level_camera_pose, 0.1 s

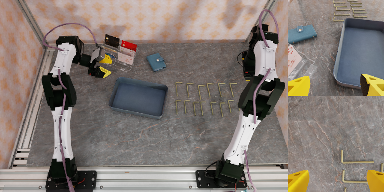R 483 821 613, 24 96 13, -6 15 -99, 70. L -168 826 633, 91 42 -3, -3 -1 -100, 59. Camera 952, 0 87 50, 100 0 0
R621705403524596513494515401070 L458706408591542497497499400059

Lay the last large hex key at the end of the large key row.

R621699403525595517495519402071 L458706408591542497497499400060
